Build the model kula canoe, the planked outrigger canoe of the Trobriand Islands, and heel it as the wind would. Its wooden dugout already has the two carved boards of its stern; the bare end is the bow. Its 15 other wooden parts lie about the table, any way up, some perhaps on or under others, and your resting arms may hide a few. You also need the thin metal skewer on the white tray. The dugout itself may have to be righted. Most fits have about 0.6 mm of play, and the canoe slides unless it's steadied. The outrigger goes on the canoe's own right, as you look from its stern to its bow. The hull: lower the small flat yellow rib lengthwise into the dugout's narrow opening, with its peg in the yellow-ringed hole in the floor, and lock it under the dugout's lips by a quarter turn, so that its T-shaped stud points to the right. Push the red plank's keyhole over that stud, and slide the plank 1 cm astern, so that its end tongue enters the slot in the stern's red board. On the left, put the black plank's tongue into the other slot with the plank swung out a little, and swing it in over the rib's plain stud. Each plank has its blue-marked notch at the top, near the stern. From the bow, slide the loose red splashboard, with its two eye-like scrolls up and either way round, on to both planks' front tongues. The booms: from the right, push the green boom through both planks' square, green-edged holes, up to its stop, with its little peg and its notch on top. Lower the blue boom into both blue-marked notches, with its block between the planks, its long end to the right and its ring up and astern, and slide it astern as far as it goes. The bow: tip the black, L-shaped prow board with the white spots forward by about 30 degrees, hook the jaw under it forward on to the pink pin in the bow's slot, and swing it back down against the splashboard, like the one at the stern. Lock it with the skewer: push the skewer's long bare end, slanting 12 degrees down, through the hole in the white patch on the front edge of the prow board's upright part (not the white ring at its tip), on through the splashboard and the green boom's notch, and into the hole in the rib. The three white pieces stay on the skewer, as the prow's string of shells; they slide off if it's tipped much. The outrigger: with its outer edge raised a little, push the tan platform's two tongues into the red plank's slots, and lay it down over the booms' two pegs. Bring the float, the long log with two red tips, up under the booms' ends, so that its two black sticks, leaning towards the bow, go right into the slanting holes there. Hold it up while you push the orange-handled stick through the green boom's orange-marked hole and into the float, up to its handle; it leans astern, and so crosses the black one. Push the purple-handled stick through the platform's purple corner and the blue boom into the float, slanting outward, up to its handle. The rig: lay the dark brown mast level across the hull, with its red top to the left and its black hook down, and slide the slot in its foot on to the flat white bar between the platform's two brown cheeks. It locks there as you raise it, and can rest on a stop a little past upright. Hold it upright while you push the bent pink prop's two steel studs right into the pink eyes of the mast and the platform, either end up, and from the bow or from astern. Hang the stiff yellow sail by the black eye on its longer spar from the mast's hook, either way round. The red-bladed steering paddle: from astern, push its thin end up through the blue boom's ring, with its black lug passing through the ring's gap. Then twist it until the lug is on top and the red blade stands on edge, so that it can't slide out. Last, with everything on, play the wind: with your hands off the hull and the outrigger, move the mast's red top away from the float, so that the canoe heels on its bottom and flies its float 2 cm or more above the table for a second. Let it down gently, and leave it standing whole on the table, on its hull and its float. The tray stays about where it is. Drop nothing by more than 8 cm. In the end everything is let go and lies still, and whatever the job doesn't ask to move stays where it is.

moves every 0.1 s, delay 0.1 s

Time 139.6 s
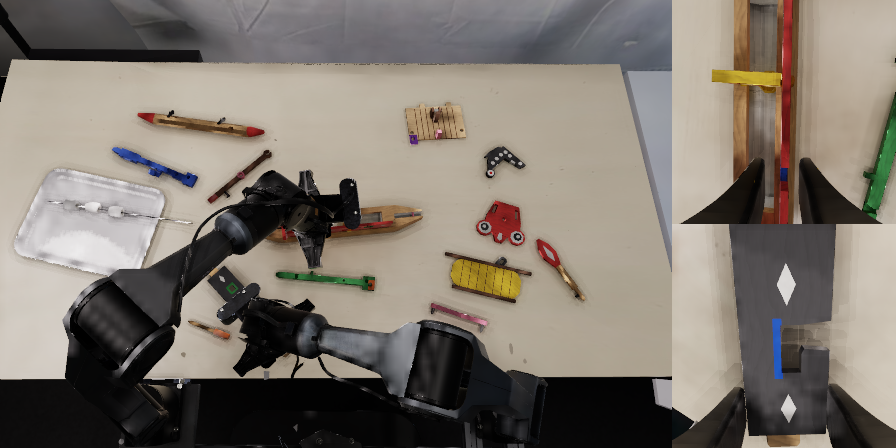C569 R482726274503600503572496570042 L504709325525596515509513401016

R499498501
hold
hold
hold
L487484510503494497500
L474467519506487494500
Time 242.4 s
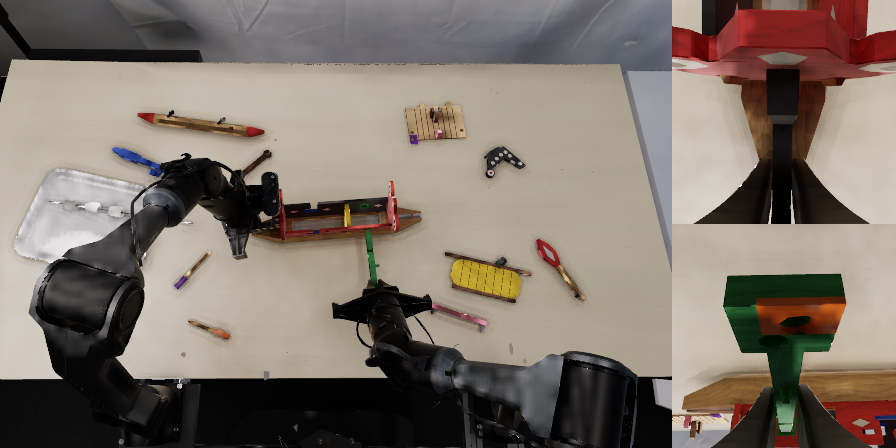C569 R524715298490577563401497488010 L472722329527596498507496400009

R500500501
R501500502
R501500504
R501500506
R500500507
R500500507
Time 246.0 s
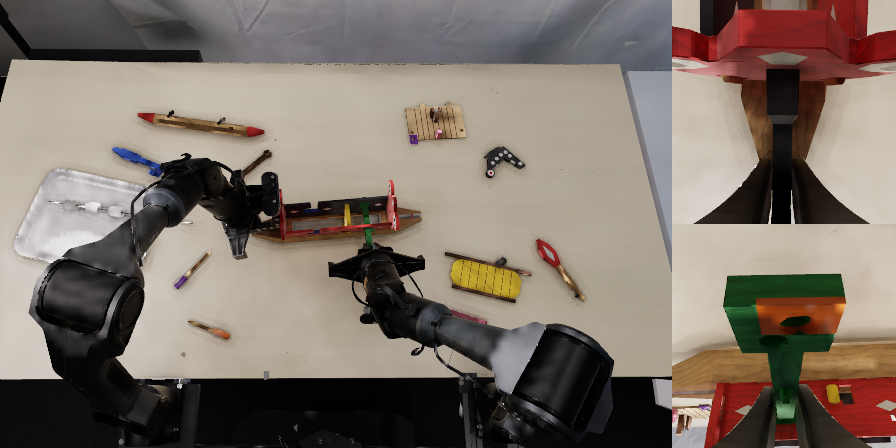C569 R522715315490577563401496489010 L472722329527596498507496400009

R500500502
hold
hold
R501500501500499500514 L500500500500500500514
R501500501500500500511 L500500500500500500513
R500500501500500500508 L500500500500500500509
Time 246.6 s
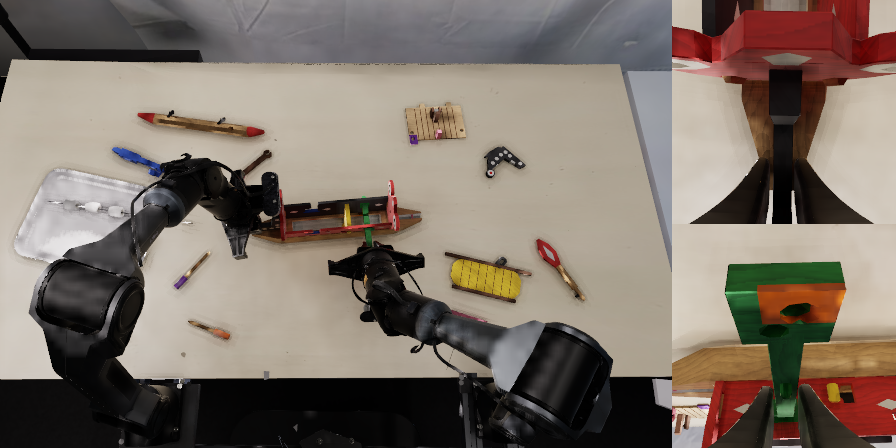C569 R522715316490577563401497489016 L472722329527596498507496400015

R501500500
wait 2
R497487497501499499500 L500485502501498500500
R494473493501497498500 L500471503
R483467498504494494509 L497466509502492501500
R474468503506492491509 L492468515503488502500
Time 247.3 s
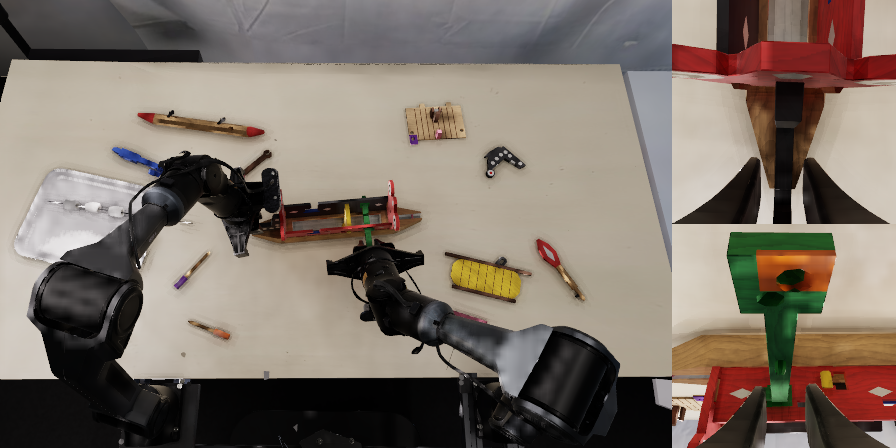C569 R521711316490577563401499486022 L473718330528596498510495401020

R474474505507492491505 L489476516503487503500
R472478504507491489509 L487479517504485502500
R471479502506491487508 L486478518505484502500
R473481501505491488500 L486479518505484502500
R472480498505491487500 L485478519505484502500
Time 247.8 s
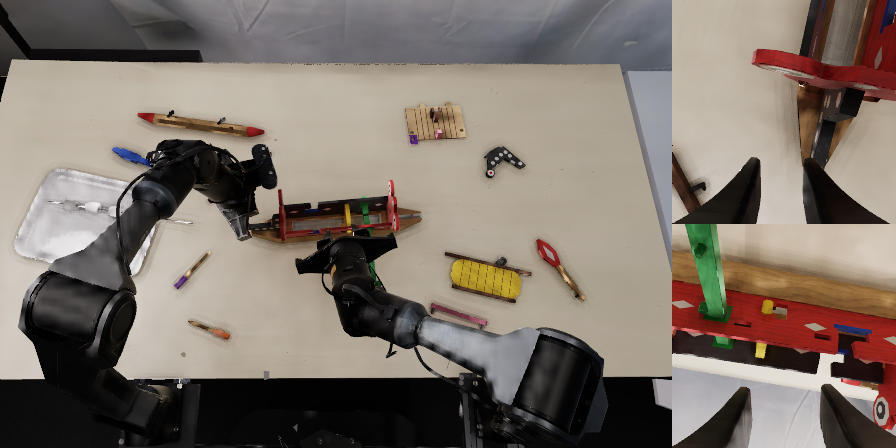C569 R507700318489571569405513472036 L470710336525596507529499404020

R471480495505491486500 L484477520505483501500
R473482494504492487500 L484478518505485501500
R485489494502495492500 L482475519506482500500
R496496496501498495500 L481472521507480500500
R502500497 L479468523508477500500
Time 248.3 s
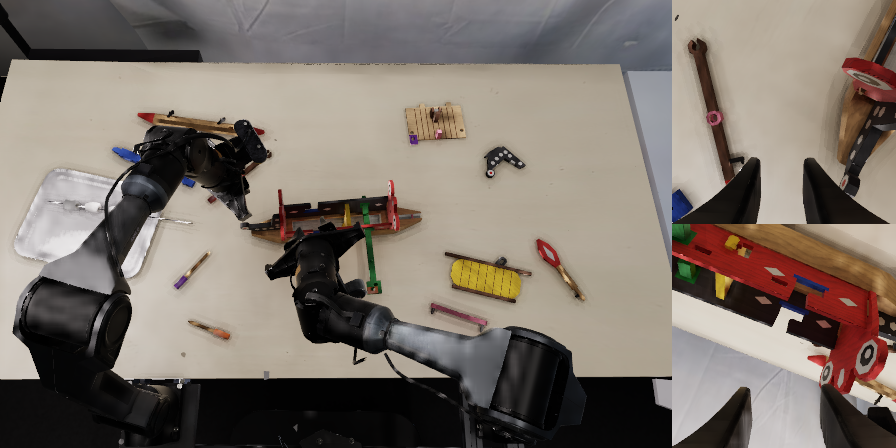C569 R496693317490568572412528462036 L465703344522596517550504414020

R502501497 L478466523508476499500
R501500497 L476465522508476498505
R501500497 L476464521509476498505
R501500498 L475464520509476497500
L475463519510477497500
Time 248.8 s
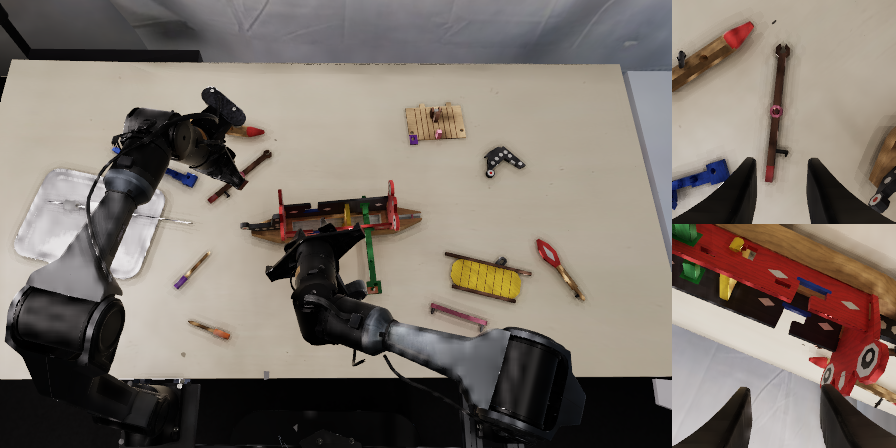C569 R496693317492568573412529462036 L457691353517593532576509435024

L475462517510477496500
L475461516510477496500
L474462515510477496500
L473463515510477495500
L472470514509476495500
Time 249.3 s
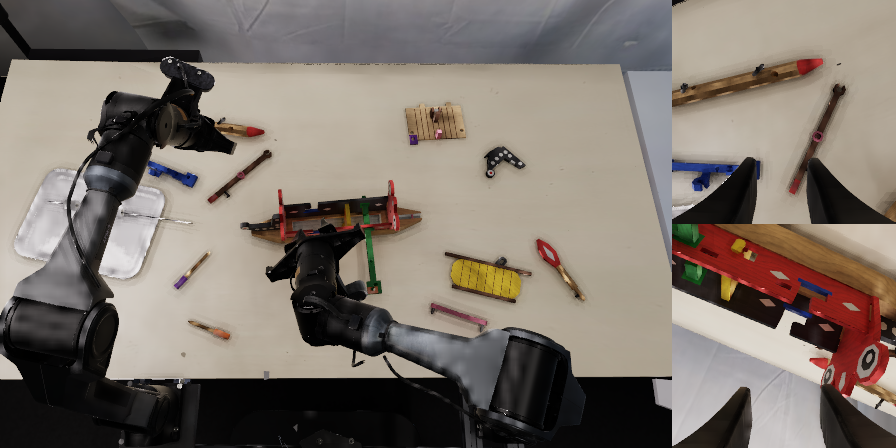C569 R497693317492568573412530462036 L449679360510588547593509464024

L472476514508476495500
L471488514505475495505
L471498514503475496505
L470513514499475496500
L470523514497475497500
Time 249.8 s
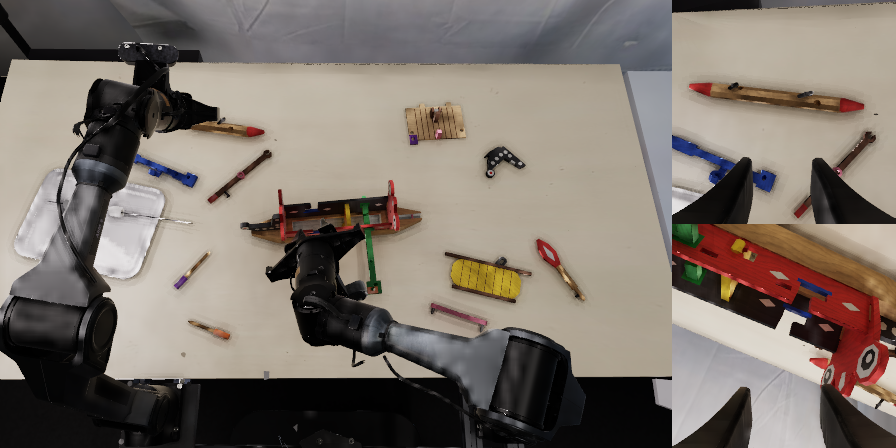C569 R497693317492568573412530462036 L438675365500584554600502497028

L470527513497475497500
L469528512497475498500
L469528511498475499500
L468528510499475499500
L468528509499475500505
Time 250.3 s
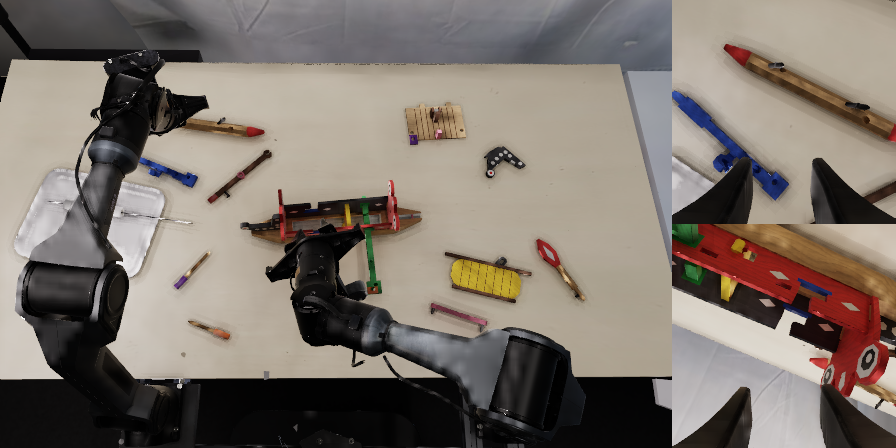C569 R497693317492568573412530462036 L428689369487588545595498531028

L468528509500475500505
L467528508501475500500
L467528506501475501500
L467528506502475502500
L467528505502475502500
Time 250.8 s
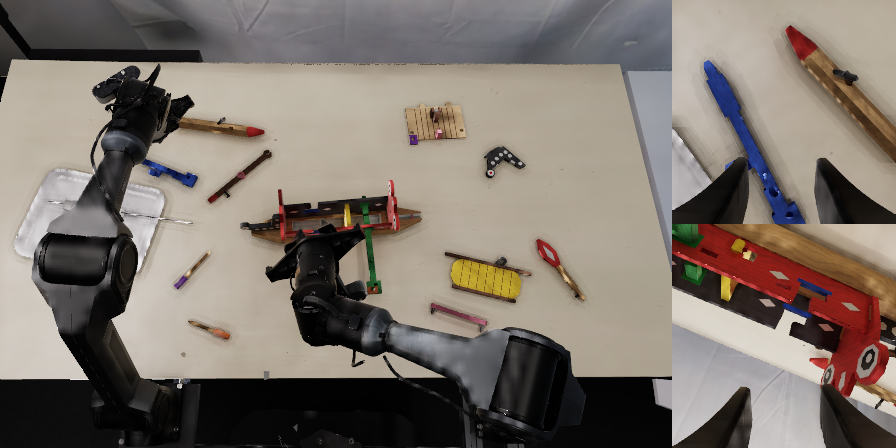C569 R497693317492568573412530462036 L417704370474590536578498562033

L468526504503476503500
L471522503503479503500
L475517502503483503500
L482507502503490503500
L484504502503492503500
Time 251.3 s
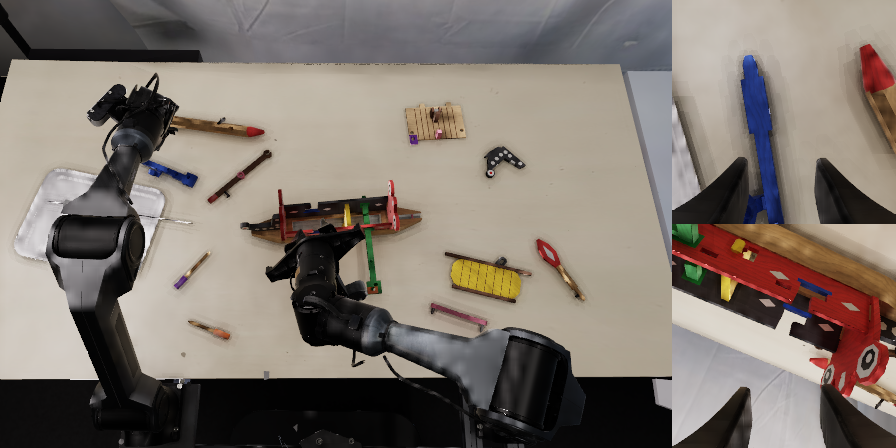C569 R497693317492568573412530462036 L408717369464589527557498582033

L485503502503493503500
L484505502502492503500
L485504502502493503500
L486503502502494503500
L487501503502495503500
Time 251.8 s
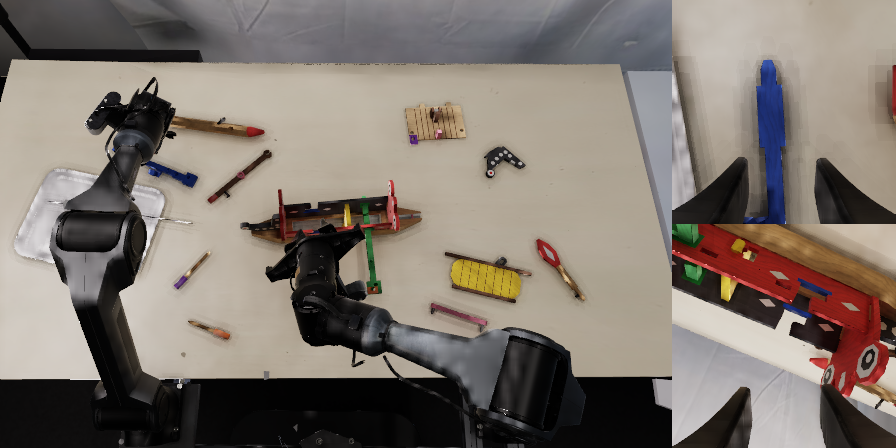C569 R497693317492568573412530462036 L404721368460588524548497588033

L488500503502496503500
L488500503502496503500
L489498503502497503500
L490496503502498503500
L492495503502499503500
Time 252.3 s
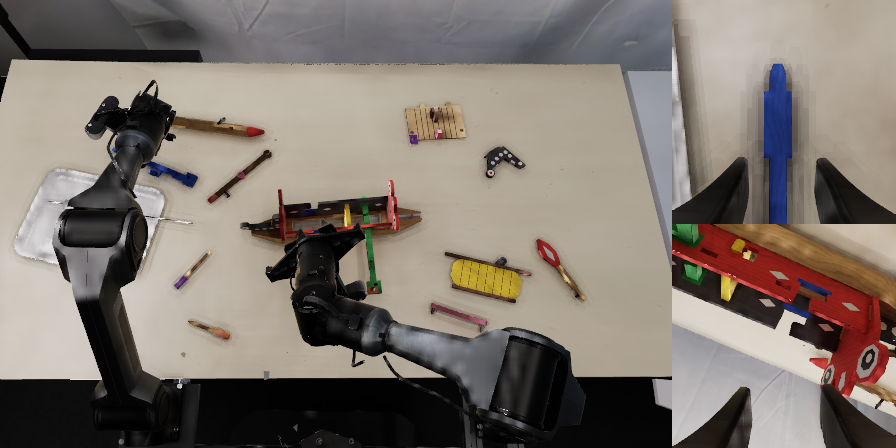C569 R497693317492568573412530462036 L403724368458588523543497590033

L492494503
L493494503
L493494503
L494495502
L496496502
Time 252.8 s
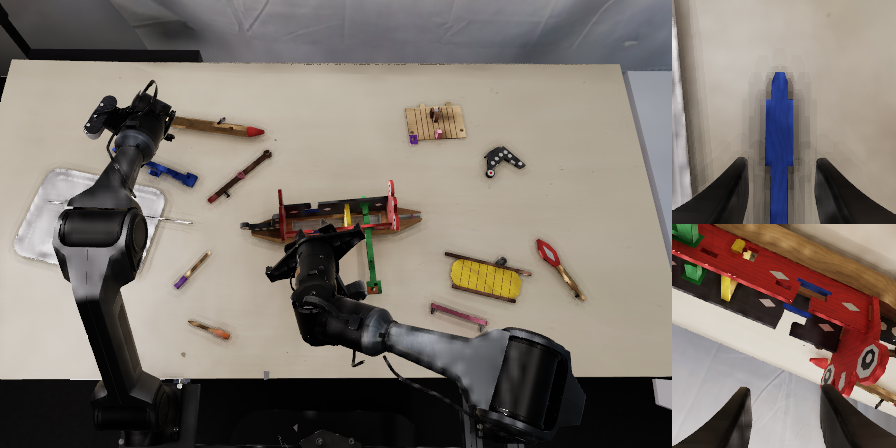C569 R497693317492568573412530462036 L401723368456587523542497591033

L498497501
L500498501
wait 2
L494507503
L488516505
L489515504
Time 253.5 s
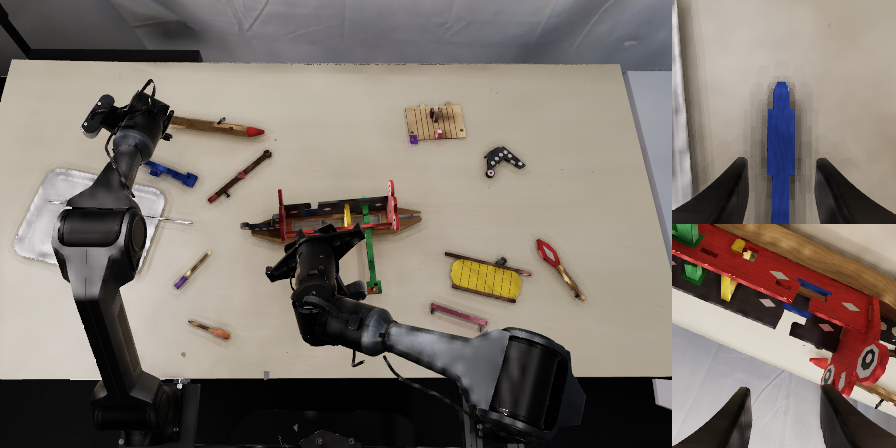C569 R497693317492568573412530462036 L400723369455586524542497591033

L490517504
L492517504
L494515505
L496513504
L498509502
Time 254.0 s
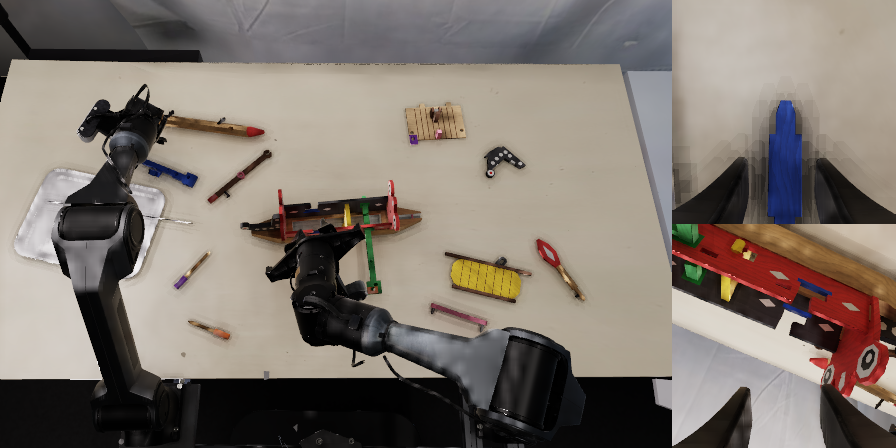C569 R497693317492568573412530462036 L395729370455586523542497591033

L499505502
L500504501
L500504500
L500504500
L500504500
L501504500500500500467
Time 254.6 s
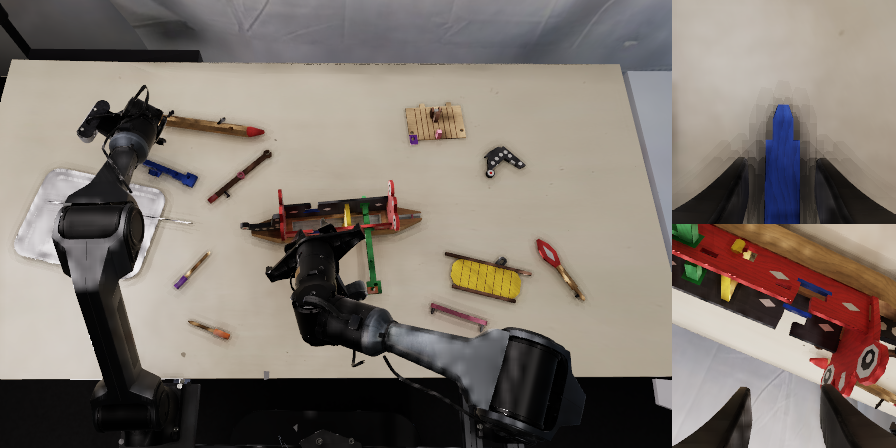C569 R497693317492568573412530462036 L395730370455586524542497591033

L500503500500500500467
L500502500500500500482
L501502499500500500484
L500501499500500500484
L500501499500500500484
L501490499
L501478498
L501479498
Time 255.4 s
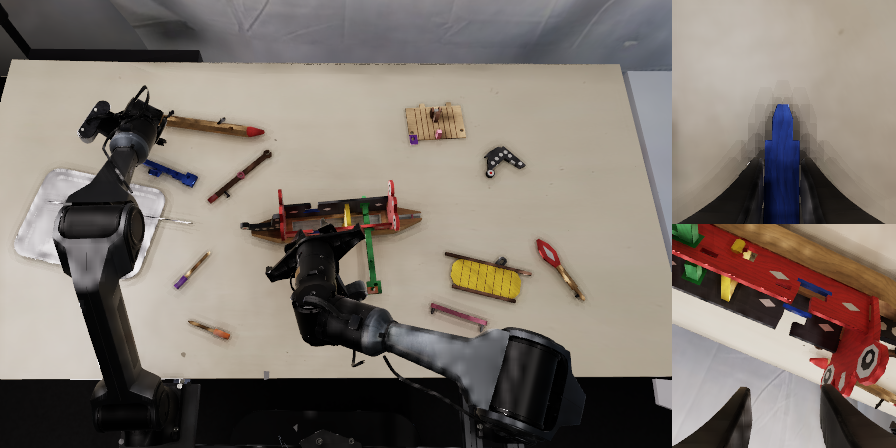C569 R497693317492568573412530462036 L395730371455586524542496591017

L501482499
L501488499
L502491499
L502491499
L501492499
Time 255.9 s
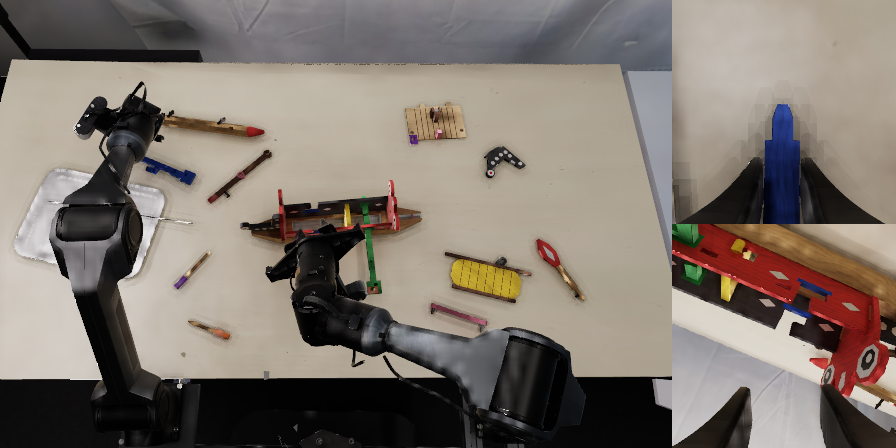C569 R497693317492568573412530462036 L395726371455586525542496591017

L501495500
L500498500
hold
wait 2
L515484507504503499490
L530469513507507498490
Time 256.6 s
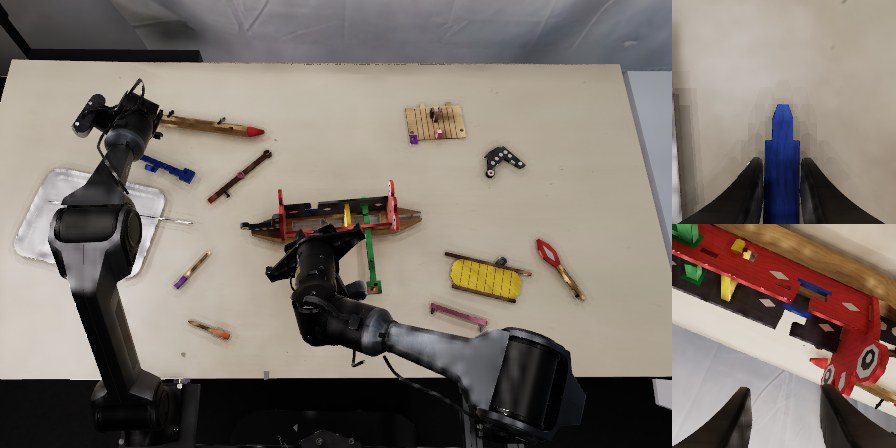C569 R497693317492568573412530462036 L395724371455586525542496591017

L542456516511511497490
L548451517512513497490
L549452515512513497490
L549455512512513497490
L550455509512513496490
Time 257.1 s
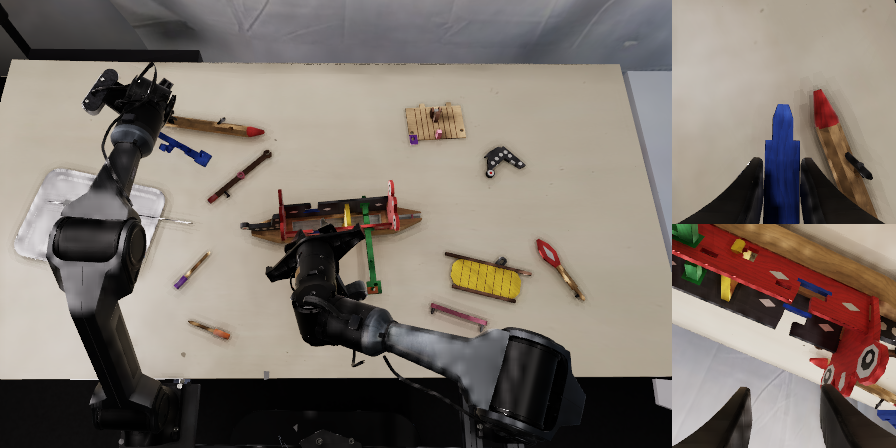C569 R497693317492568573412530462036 L410706376462583541553482583017

L550455507512514496490
L552457503511515496490
L554460500511515496490
L552471497508514496490
L549479495507514497490
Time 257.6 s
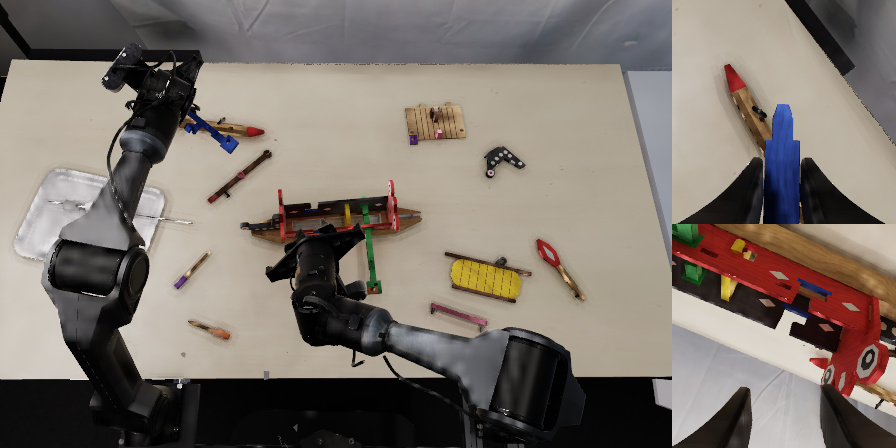C569 R497693317492568573412530462036 L430687379476576560565467569017

L546485494505513497490
L545495491503513498490
L546501490501513498490
L546506488500513499490
L545512487499513499490
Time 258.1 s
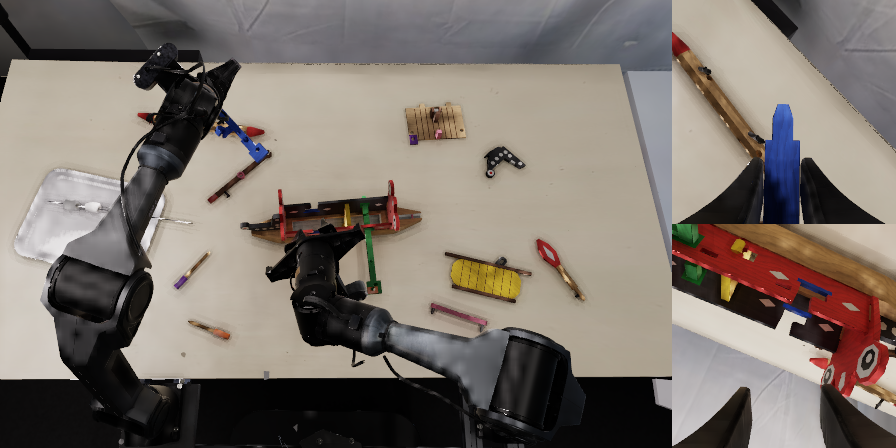C569 R497693317492568573412530462036 L448682375488574566574462556017

L543516486498513499490
L542519486497513499490
L541521484497513500490
L540521482497513500490
L537521482497512500490
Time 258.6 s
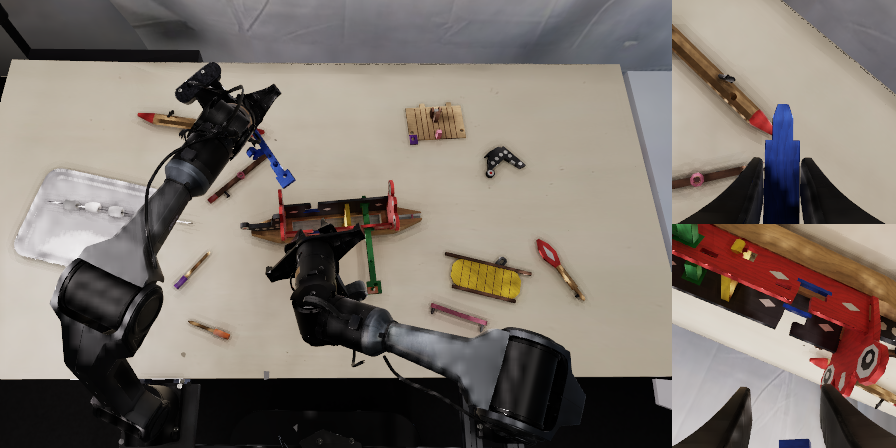C569 R497693317492568573412530462036 L464688369499578563582465545017

L528514488498509500490
L523512489498507499490
L520511490499507499490
L519513490499506500490
L518511491499506500490
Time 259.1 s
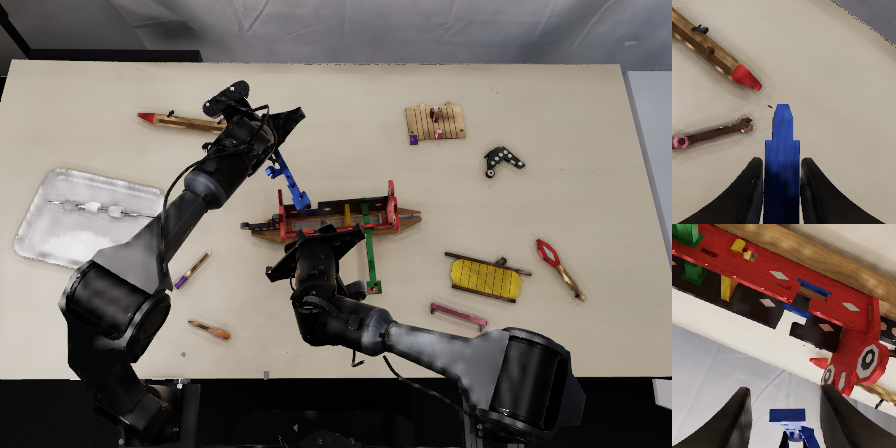C569 R497693317492568573412530462036 L474694363505581559587467538017

L516508493499505499490
L513508495500504499490
L512508495500504499490
L512508495500504500490
L512507495500504500490
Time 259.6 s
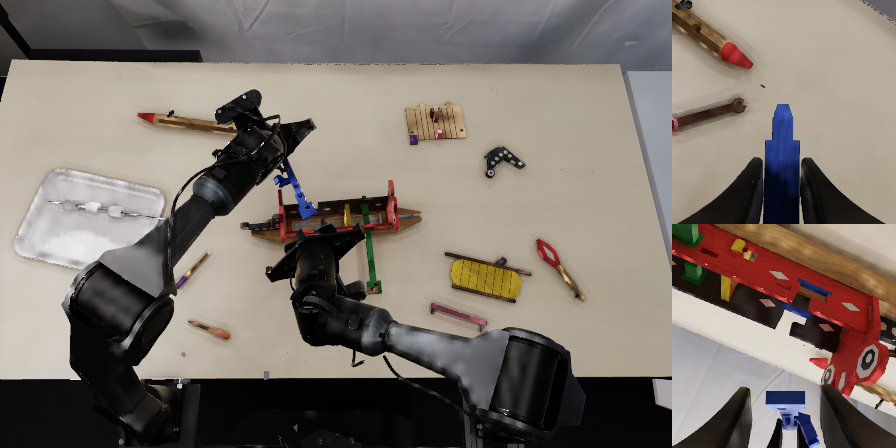C569 R497693317492568573412530462036 L478696361507582557588468534017

L511507495500504499490
L509507497500503499490
L507505499
L506503500
L506503500
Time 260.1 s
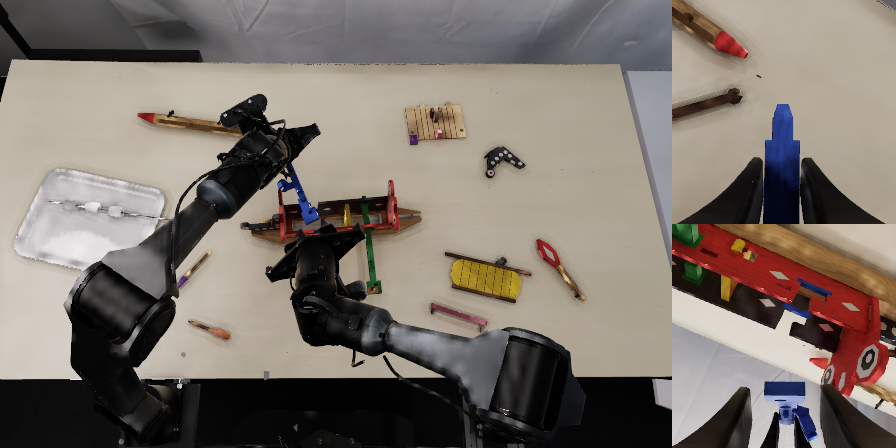C569 R497693317492568572412530462036 L479697359508582557589469533017

L505503500
L505503500
L505503499
L503503499
L501502500
hold
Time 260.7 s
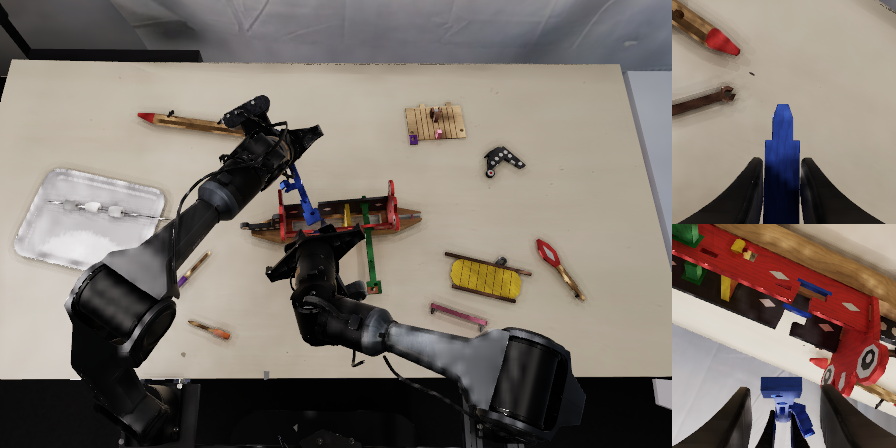C569 R497693317492568572412530462036 L481697359510581557589467531017

hold
hold
R499502508501500501500
R499503514
R498503518502501503500
R498502515502500503500
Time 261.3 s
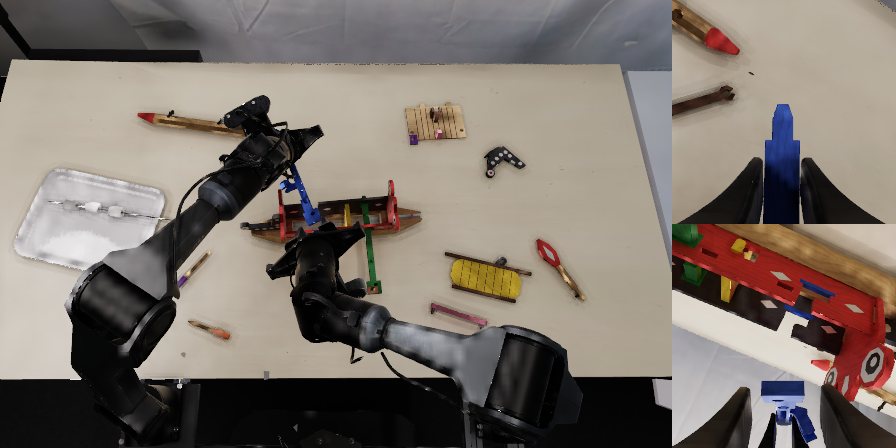C569 R497694319493568573412530463036 L481697359510581557589467531017

R498502512
R498503510
R498505510
R498505510
R498503508
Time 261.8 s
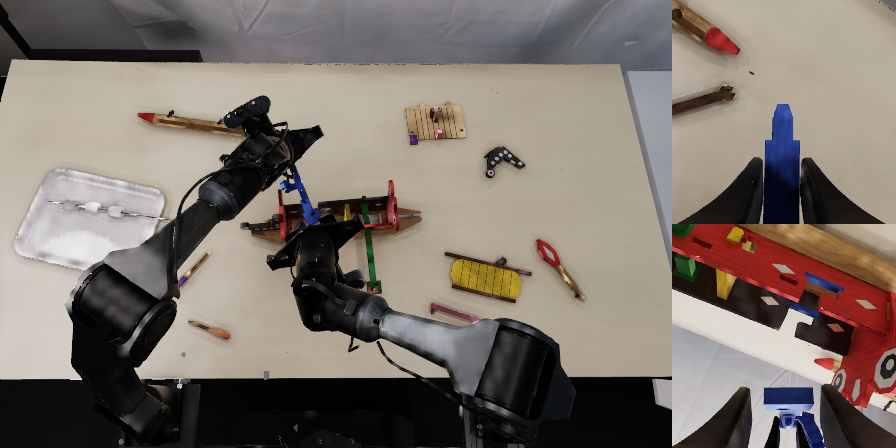C569 R496696322492568573412529463036 L481698359510582557589468531017

R498502508
R498502508
R498502507
R499500505
R499499503
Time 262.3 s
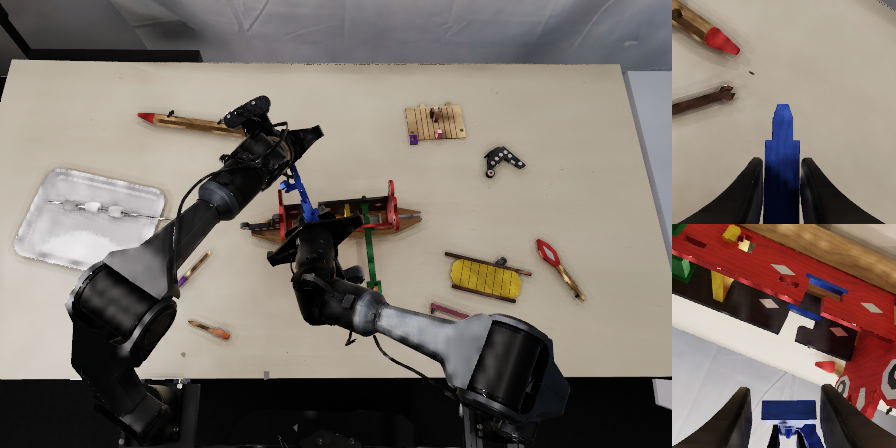C569 R496698324492568573412529463036 L481698359510582557589468531017

R499499503
R499499503
R499499503
R499499502500500501463
R500499501500500500463
R500499501500500500475
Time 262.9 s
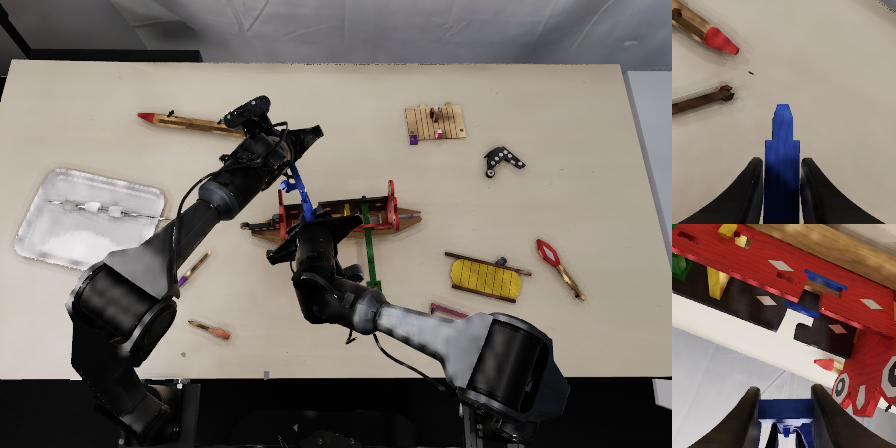C569 R496698325491567573411528463026 L481698359510581557589467531017

R500499501500500500475
R500500501500500500475
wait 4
L500500499500500501514
L500500499500500501514
L500500500500500500510
hold
R499500498
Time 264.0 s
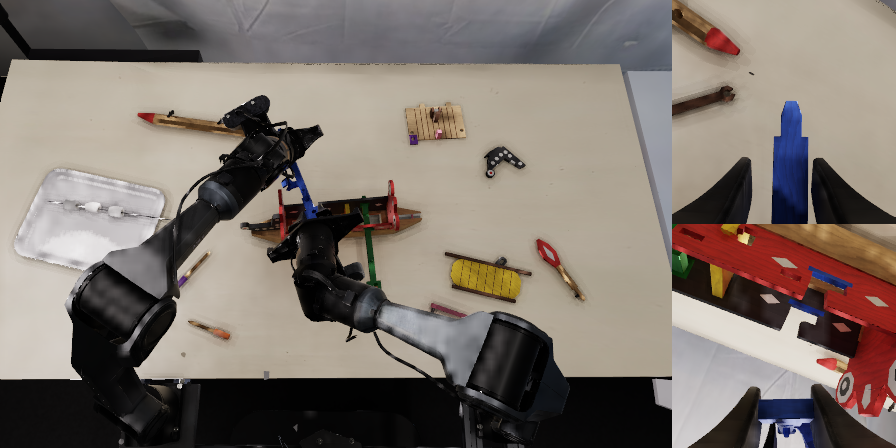C569 R496698326491567574411528464025 L481698359510582557589467531029

R499500498
R499500498 L499488491499501501500
R499500498 L497476483
R499500498 L497474482
R499505484498503504490 L495476486500507503500
R498510470497507508490 L493483490500512506500
R500511469496508509490 L493488492500513506500
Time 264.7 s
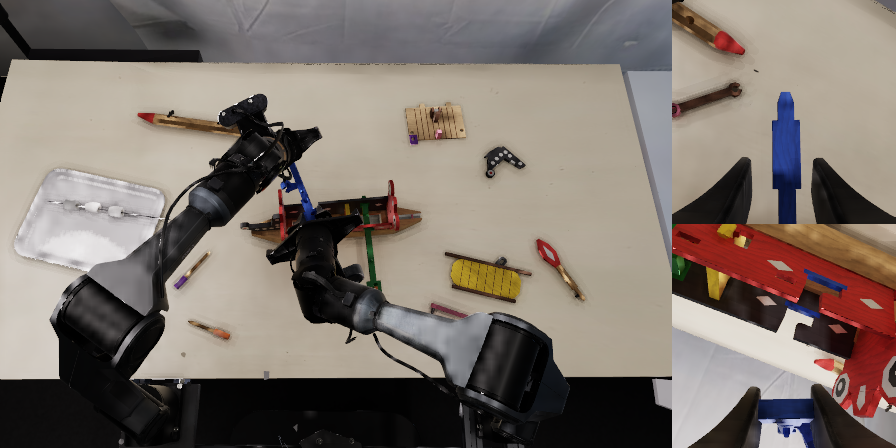C569 R495699324490568573411527464025 L480690355510582556592471526029

R504511466496510510490 L492489493500514506500
R508511465496512511490 L490489493500515507500
R509508472497511509490 L491490495500512506500
R509507474497511508490 L491489494500514507500
R510506475497510508490 L490488493500517507500
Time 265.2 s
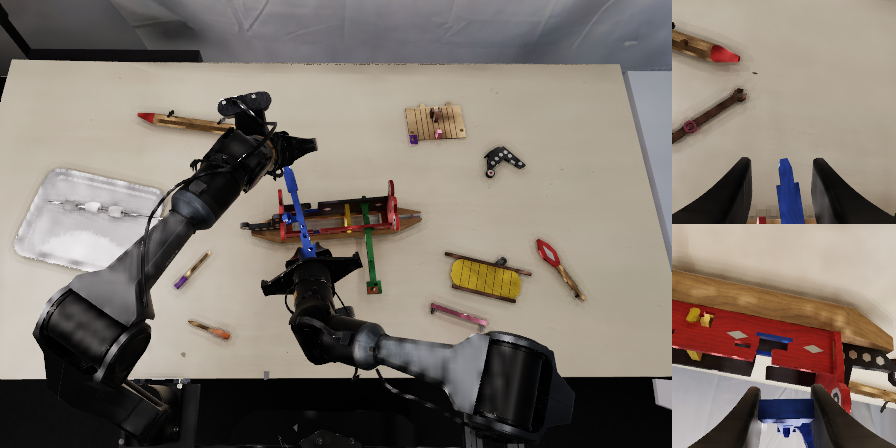C569 R495704310489570571405513472025 L478686353514583554598480505029

R511506476497510507490 L490486492501520508500
R511506480498509506490 L490485491502521509500
R511505483498509505490 L491485491502521509500
R511504483499508505490 L491485491502522508500
R511503483499508505490 L491486491502522508500
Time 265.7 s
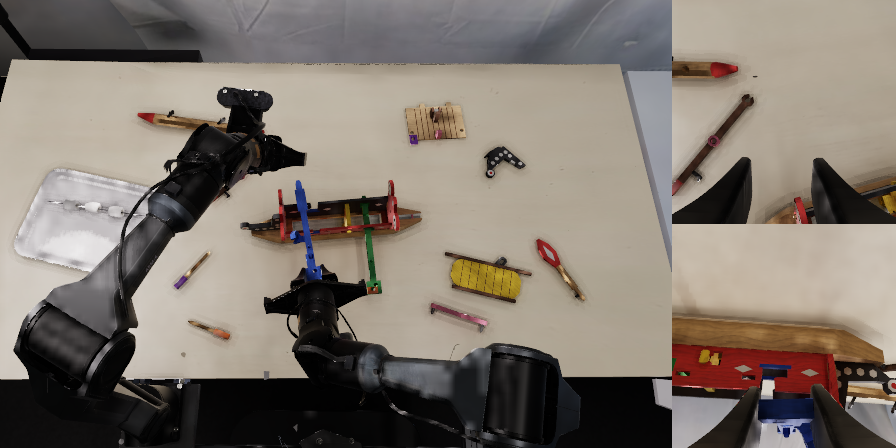C569 R496706301489571569402504481025 L476681351519584550597493476029

R511503484499508506490 L492488491503522508500
R510502490499507504490 L492496490501521509496
R509500495499505502490 L493504490500521509500
R507499499500503500490 L493515489497521509500
R507499500 L493523489495520509500
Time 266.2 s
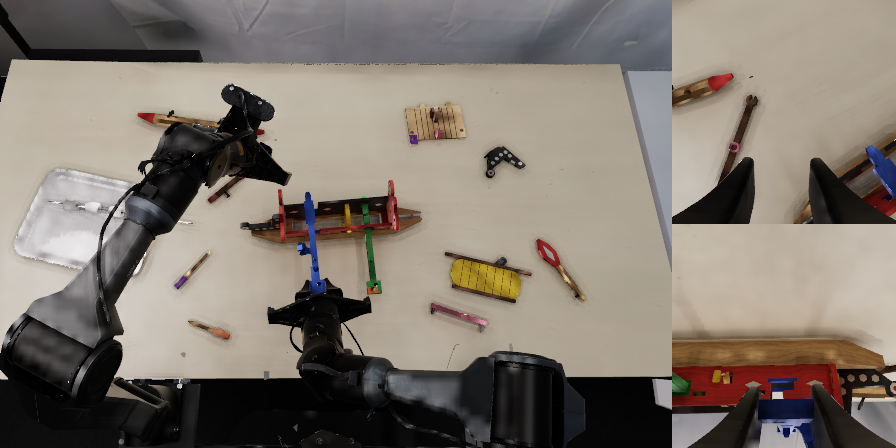C569 R498707296489572569401498486025 L474680348523586545584505447026

R507499500 L493529489493520509500
R506499500 L493533488492520508500
R505499500 L494536487491520508500
R503499500 L494536486491521507500
L494534485491521506500
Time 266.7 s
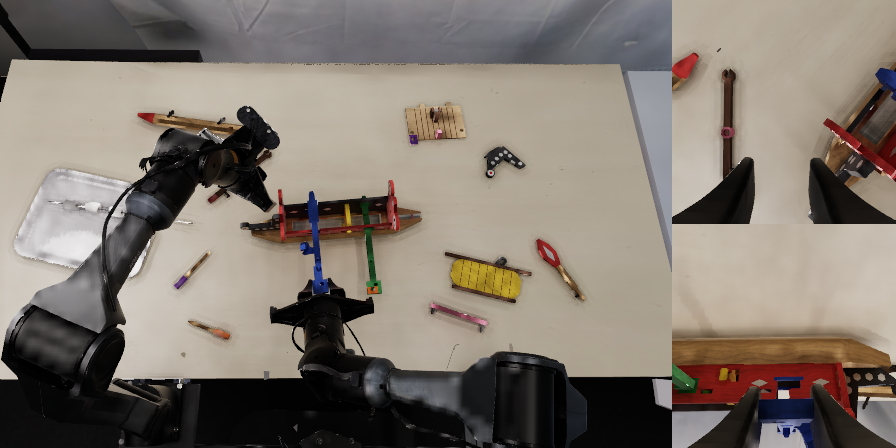C569 R499707296490572569401499488025 L472692343523593530563509423026

L494533484491521505500
L494532483491521503500
L495532482491521502500
L496522487493514501500
L497519488494513500500
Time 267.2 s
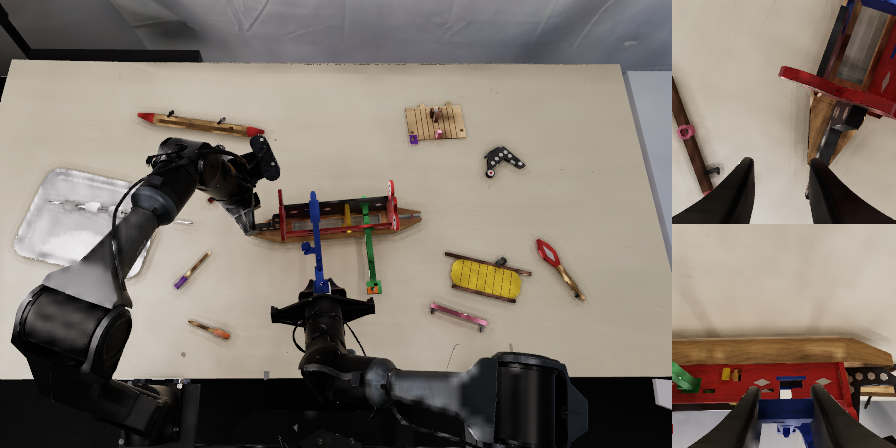C569 R500707296491572569401498488025 L471705337523597512536504407026

L497517488494512499500
L497518487494513499500
L498513490495508499500
L499510491496507499500
L499509491496506498500
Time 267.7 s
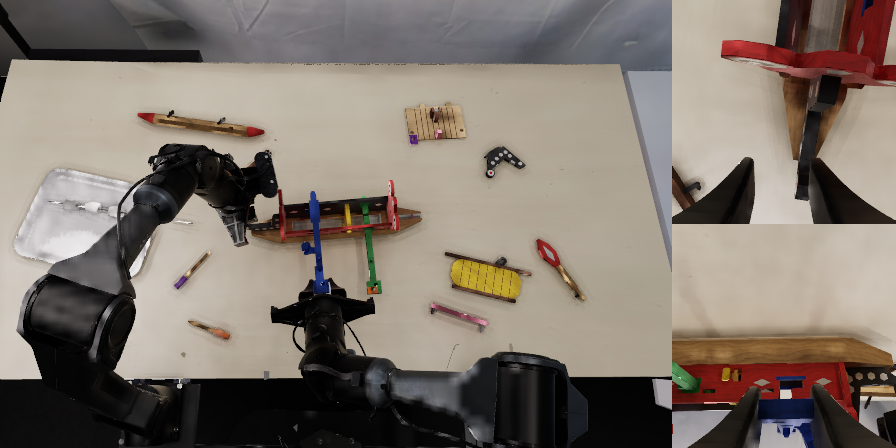C569 R500707296491572569401498488025 L470711333524597504519499402026

L498509491495506498500
L498510491495506498500
L499509491496505498500
L499509491496505498500
L499508492496504499500
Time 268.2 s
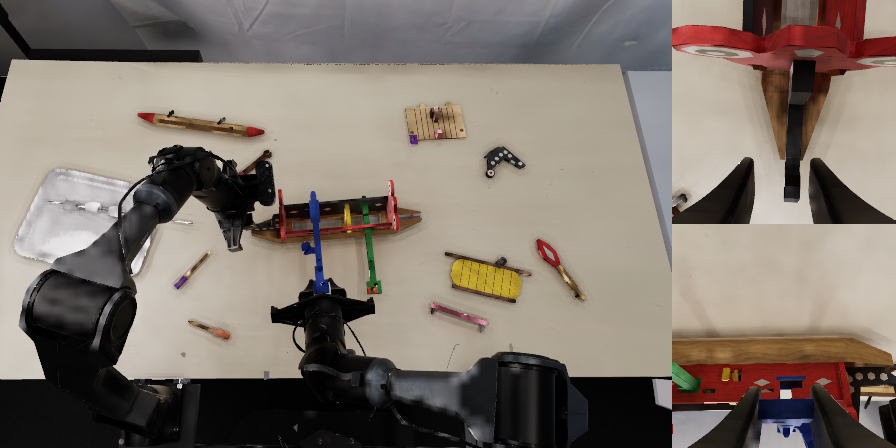C569 R500707296491572569401498488025 L470715330525597499510496401026

L499505494497502499500
L500503495497500499500
L500502496497499499500
L500502496497499499500
L500502497497499499500
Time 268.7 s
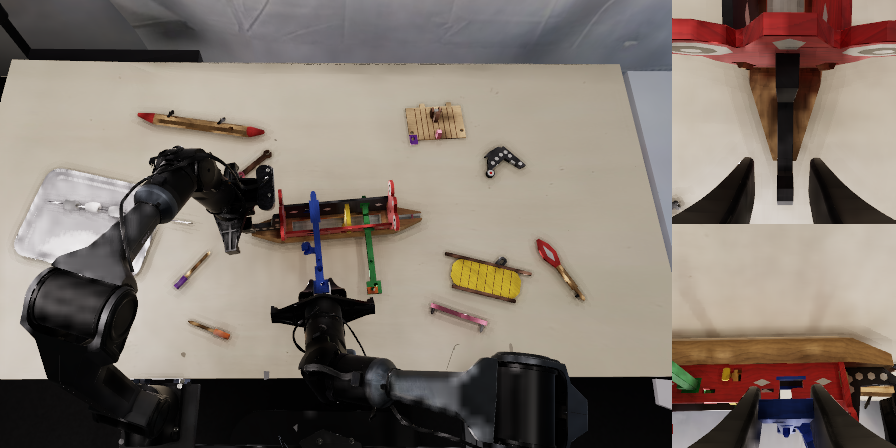C569 R500707296491572569401498488025 L470716329525597497506495400026

L500501497498499498500
L500501498
hold
hold
hold
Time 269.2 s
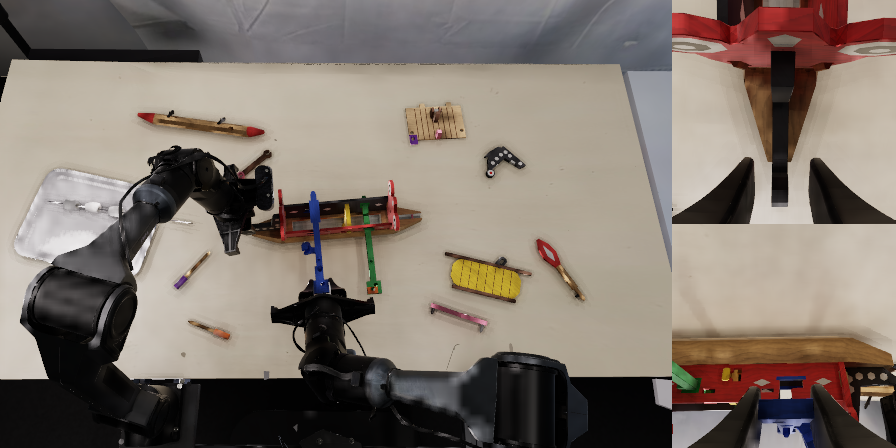C569 R500707296491572569401498488025 L470716329526596495507493400026

hold
R500503500 L503504500501500500500
R500505500 L506507501502500500500
R499507500 L507508503503500500500
R498508500 L507509504503500500500
R498510500501499500490 L507509504503500500500
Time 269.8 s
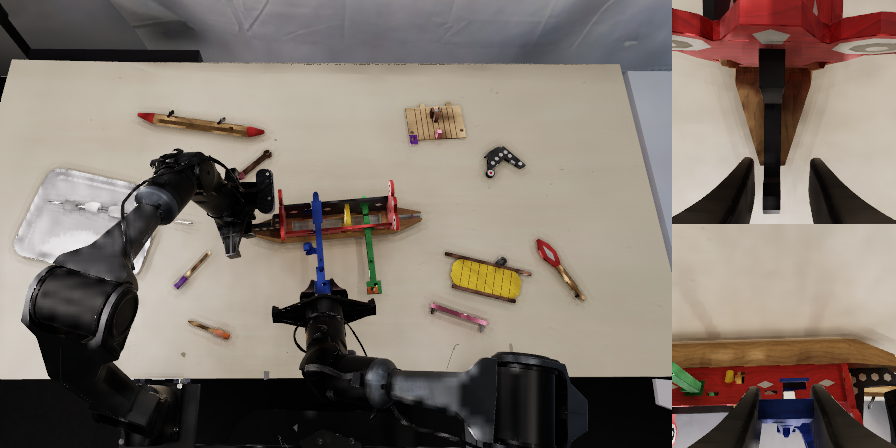C569 R500708296491572569401498490025 L470718328526596495507493401026

R497511500 L506509504
R497510500 L505506503
R496507500 L504505503
R496506500 L504505503
R497505500 L504504503
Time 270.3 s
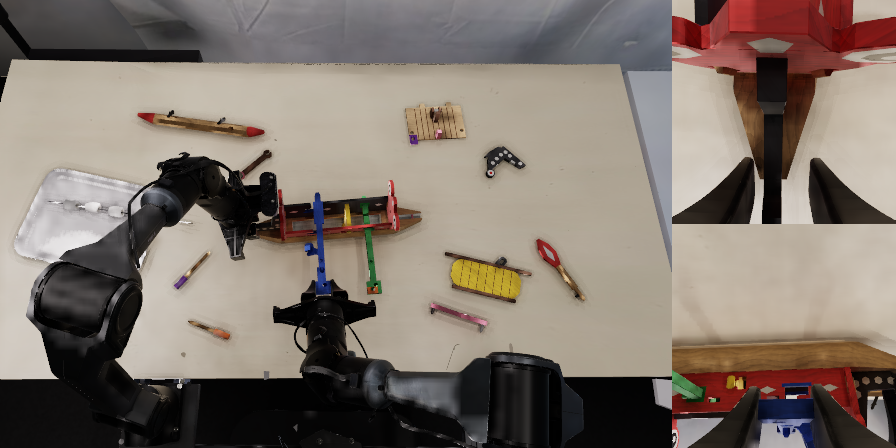C569 R500709296491571570400497491025 L471721328526597495507493400026

R497505500 L504503503
R497505500 L504501503
R497504500 L503501503
R499502500 L503501503
L503501503
